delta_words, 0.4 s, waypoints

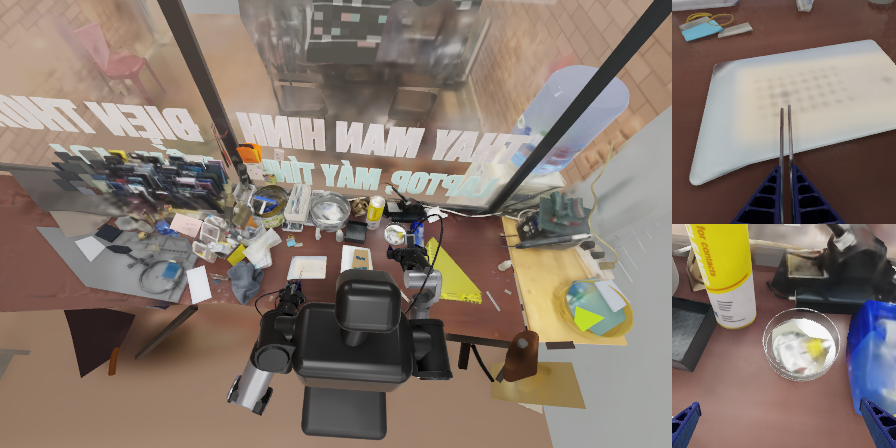R 294 1157 507, -7 61 79, 100 0 9, 103. L -184 1337 390, 21 40 89, 97 1 -24, 9. Camera 1345, 0 88 47, 100 0 0

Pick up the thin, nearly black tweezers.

L right 4 up 50 away 16 tipnear 9 cw 5 tipleft 3 close 9
